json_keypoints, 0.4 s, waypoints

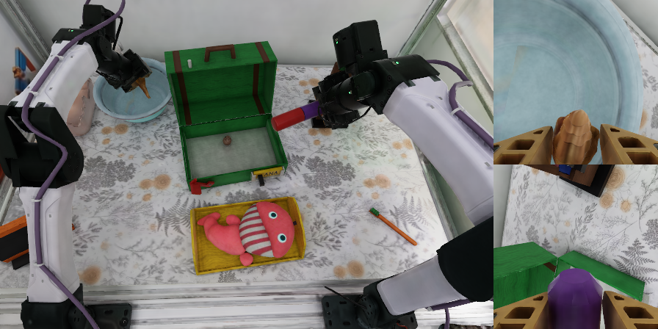R 408 -215 217, 52 4 -85, -79 -35 -50, 33. L 599 245 103, 48 -21 -85, 44 -78 44, 32. Camera -5 1 702, 48 -7 -88, -4 -100 6
{"right": {"points": [345.9, -219.4, 319.0, 429.3, -205.2, 229.9, 387.6, -223.8, 203.5]}, "left": {"points": [541.2, 269.6, 204.7, 610.6, 224.5, 114.1, 588.0, 265.0, 91.3]}}

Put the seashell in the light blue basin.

{"right": {"points": [346.0, -219.4, 318.9, 416.5, -211.0, 221.6, 400.7, -218.1, 211.6]}, "left": {"points": [552.9, 279.2, 155.5, 626.9, 240.0, 66.5, 605.7, 275.7, 45.3]}}
